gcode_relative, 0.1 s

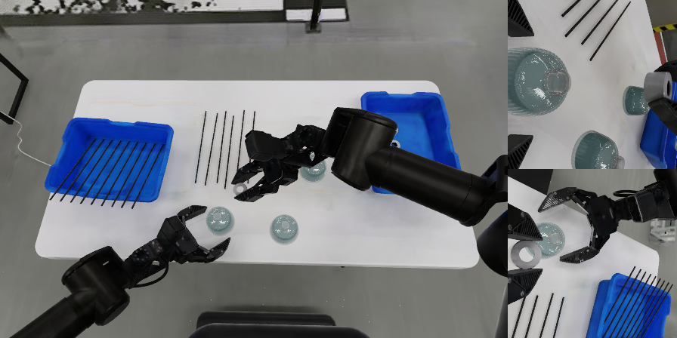R 398 64 147, -17 68 -71, 97 24 0, 34. L 350 120 15, 54 -66 -52, -77 -64 1, 103. Camera 151 -1 856, 39 4 -92, 3 -100 -3

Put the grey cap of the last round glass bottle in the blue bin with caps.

T1 G91 G1 X7.6 Y-27.5 Z0.1 A-0.5 B0.2 C-5.4 S19.7
T2 G91 G1 X-8.2 Y8.9 Z16.6 A0.0 B0.0 C0.0 S102.8
